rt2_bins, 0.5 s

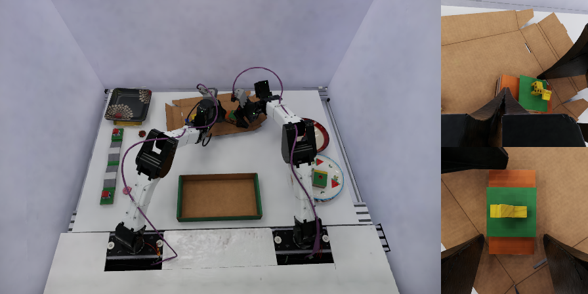R 547 -116 30, 33 65 -69, 90 -45 0, 70. L 570 -40 63, 83 -47 -29, -34 -85 41, 0. Camera -158 4 953, 51 -2 -86, -3 -100 1

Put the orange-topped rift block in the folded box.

0 127 129 128 128 128 128 61 128 128 128 128 128 128 255
